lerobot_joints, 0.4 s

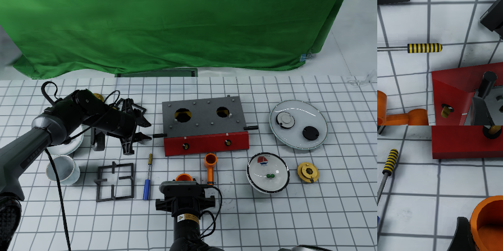R joints 74 122 -57 88 -57 -38, 271 32 24, 81 6 -58, 7 -100 0, 48. L joints -8 108 -74 -35 48 -80, 399 140 84, 20 -48 -85, 98 10 18, 33. Camera 89 18 676, 49 1 -87, 1 -100 0
{"right_j1.pos": 73.7, "right_j2.pos": 121.9, "right_j3.pos": -57.4, "right_j4.pos": 88.2, "right_j5.pos": -57.0, "right_j6.pos": -37.6, "right_grip.pos": 48, "left_j1.pos": -8.4, "left_j2.pos": 108.5, "left_j3.pos": -73.5, "left_j4.pos": -35.3, "left_j5.pos": 47.6, "left_j6.pos": -79.9, "left_grip.pos": 34}

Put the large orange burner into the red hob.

{"right_j1.pos": 74.1, "right_j2.pos": 121.4, "right_j3.pos": -57.2, "right_j4.pos": 88.9, "right_j5.pos": -57.3, "right_j6.pos": -38.0, "right_grip.pos": 66, "left_j1.pos": -8.4, "left_j2.pos": 108.5, "left_j3.pos": -73.5, "left_j4.pos": -35.3, "left_j5.pos": 47.6, "left_j6.pos": -79.9, "left_grip.pos": 34}
